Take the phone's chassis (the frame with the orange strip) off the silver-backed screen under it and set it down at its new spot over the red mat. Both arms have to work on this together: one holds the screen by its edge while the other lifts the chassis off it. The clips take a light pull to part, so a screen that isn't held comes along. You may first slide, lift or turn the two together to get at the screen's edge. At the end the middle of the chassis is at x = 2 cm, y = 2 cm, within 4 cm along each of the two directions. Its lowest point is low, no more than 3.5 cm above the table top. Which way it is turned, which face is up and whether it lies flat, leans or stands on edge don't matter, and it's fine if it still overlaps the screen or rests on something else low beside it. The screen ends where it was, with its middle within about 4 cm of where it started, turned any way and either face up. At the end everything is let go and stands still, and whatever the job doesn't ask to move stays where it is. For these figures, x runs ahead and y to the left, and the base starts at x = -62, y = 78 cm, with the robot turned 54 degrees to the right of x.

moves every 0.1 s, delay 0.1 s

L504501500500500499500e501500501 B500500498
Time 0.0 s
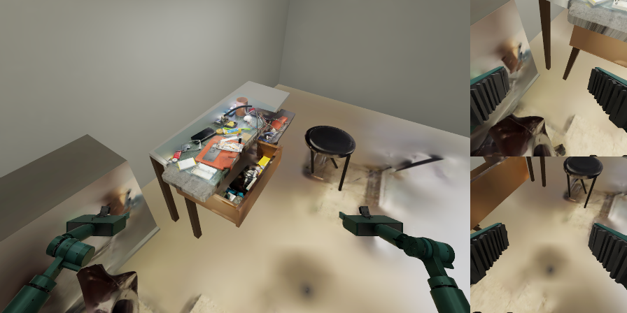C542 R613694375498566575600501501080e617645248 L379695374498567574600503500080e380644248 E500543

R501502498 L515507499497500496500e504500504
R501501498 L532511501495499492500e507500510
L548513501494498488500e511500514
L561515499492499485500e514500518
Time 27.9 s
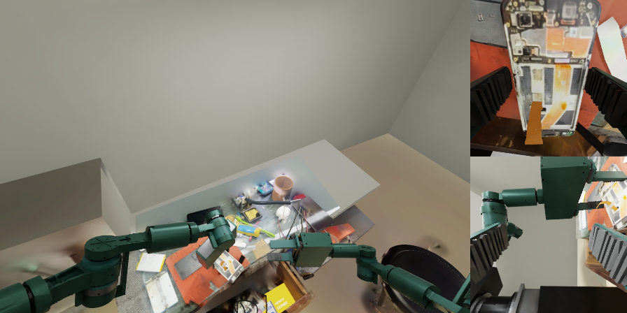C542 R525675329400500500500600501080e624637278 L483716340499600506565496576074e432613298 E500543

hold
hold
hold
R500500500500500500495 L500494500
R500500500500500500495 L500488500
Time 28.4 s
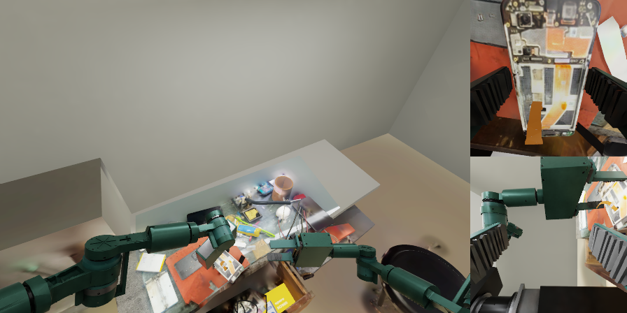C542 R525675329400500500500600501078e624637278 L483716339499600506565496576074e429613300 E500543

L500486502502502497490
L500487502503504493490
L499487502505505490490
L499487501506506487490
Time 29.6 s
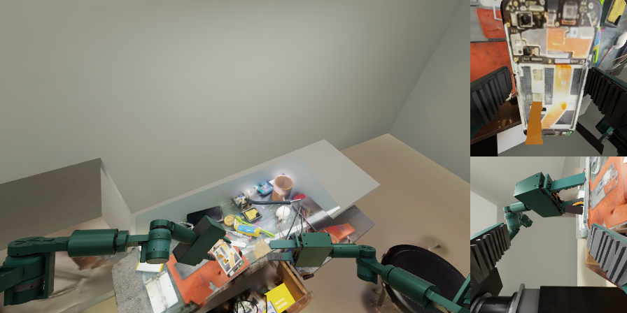C542 R525675329400500500500600501077e624637278 L486698341552583521566445551074e382622302 E500543

L502487500506506487490
L503487501506506486490
L504487500506507486490
L503487500505507486490
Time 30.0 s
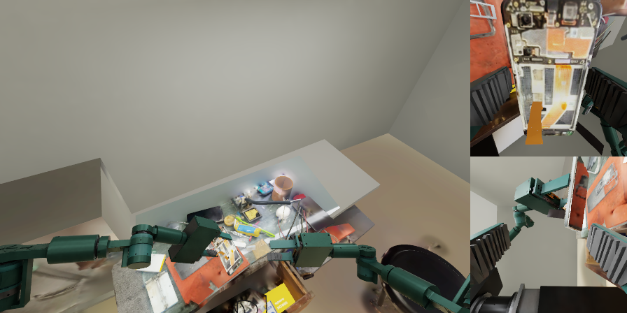C542 R525675329400500500500600501077e624637278 L488692341570568522557428539074e372622299 E500543

L503486501505506486490
L503487502506506486490
L504486501506507486490
L504486502506507486490
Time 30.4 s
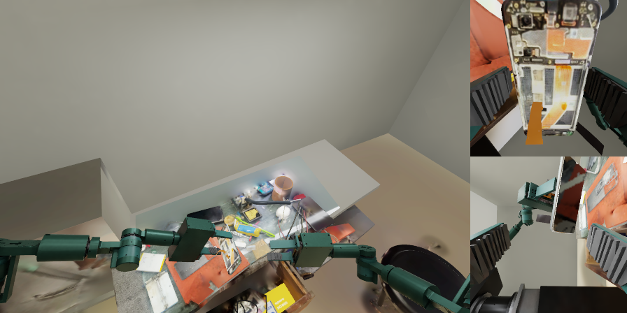C542 R525675329400500500500600501077e624637278 L490687340585550518544414527074e368618302 E500543

R493495501 L506482503506506486490
R485490503 L508480503506506486490
R481488504500500501500 L510478502506507486490
R479486504 L512476501507508486490
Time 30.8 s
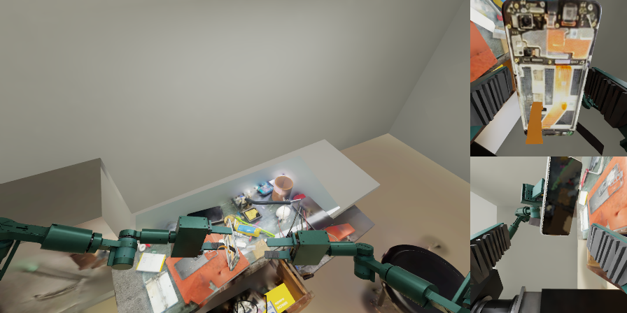C542 R520672330400499500499600501077e623637278 L493679341595530513527405516074e371613309 E500543

R478485504 L514476500507508486490
R479486504500499501500 L514477500506507486490
R481487504 L513480500505506487490
R482487504 L513482500504505489490
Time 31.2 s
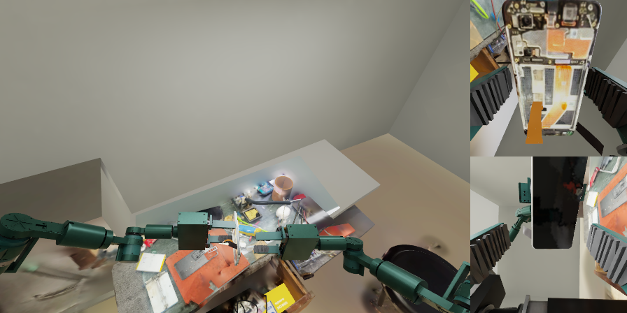C542 R512666332400498500498600501077e620637280 L498669343599508505508400504074e380614310 E500543

R486491502 L511487499503504493490
R490493501 L508491499502503495490
R495497501 L504495500501502497490
R498499501 L502498499
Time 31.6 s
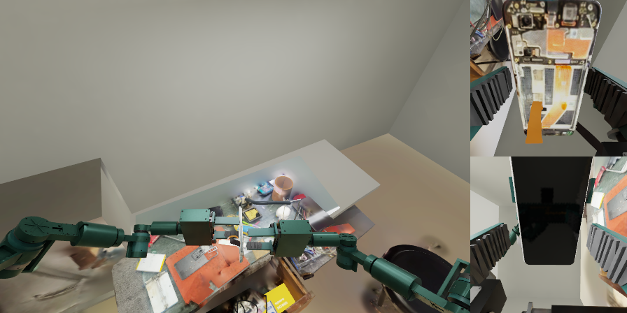C542 R507663332400498500498600501077e618637281 L502665342600500501500400501074e386615310 E500543

hold
hold
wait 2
R499501499499500501500
R498502499
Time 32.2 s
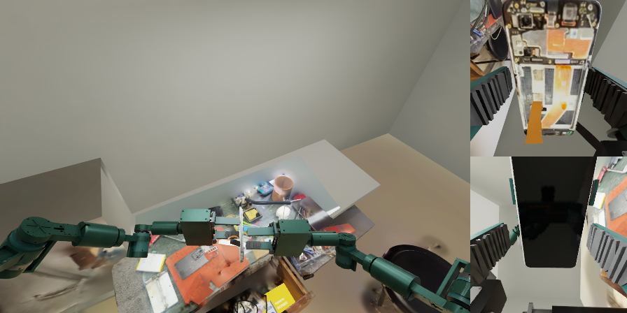C542 R507664332400498500498600500077e617637281 L502665342600501501501400501074e387616310 E500543

R498502499499501501500
R498502499
R498501499
R497500500
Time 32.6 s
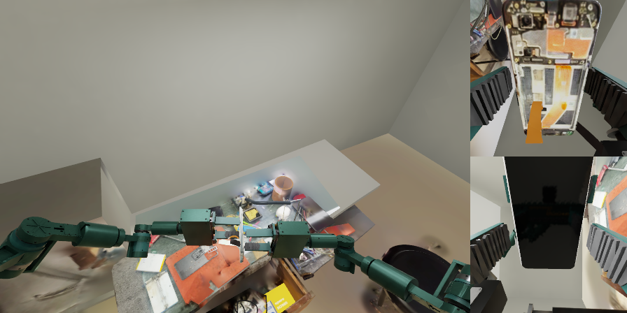C542 R506664332400497500497600500077e616637280 L502665342600501501501400501074e387616310 E500543

R496500500
R496500500
R497499500
hold
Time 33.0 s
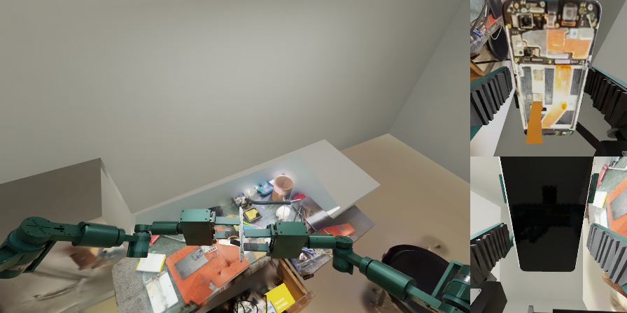C542 R505664332400497500497600499077e615637280 L502665342600501501501400501074e387616310 E500543

hold
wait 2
R500500500500500500493
R500500500499500500493
R500500500500500500489
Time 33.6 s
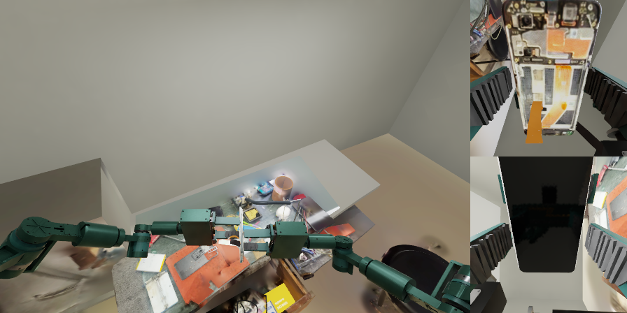C542 R505664332400497500497600499071e615637280 L502665342600501501501400501074e387616310 E500543

R500500500500500500491
R500500500500500500493
R500500500500500500494
R500500500500500500494
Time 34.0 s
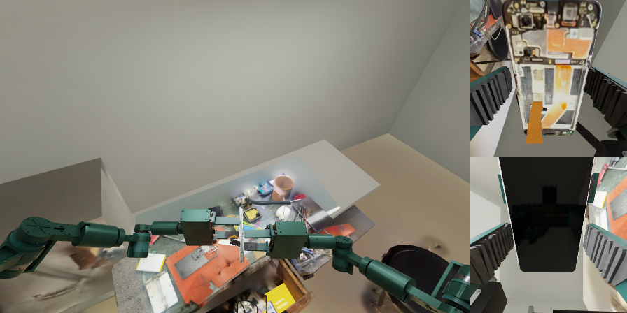C542 R505664332400497500497600499069e615637280 L502665342600501501501400501074e387616310 E500543

R500500500500500500504
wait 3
R500500500500500500490 L497500500
L494500500
L492500500
L490500500
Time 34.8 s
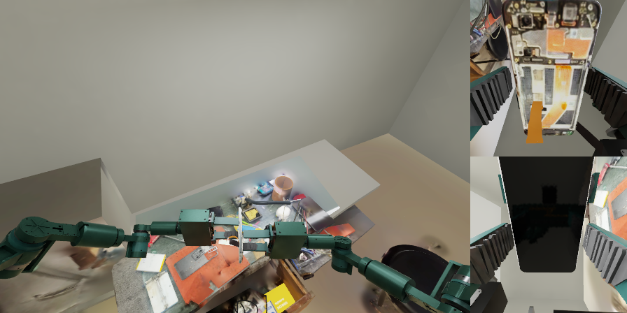C542 R504664331400497500497600499069e614637280 L500665342600500500500400501074e385615310 E500543

L487499500
L485500501
L487500501
L487500501
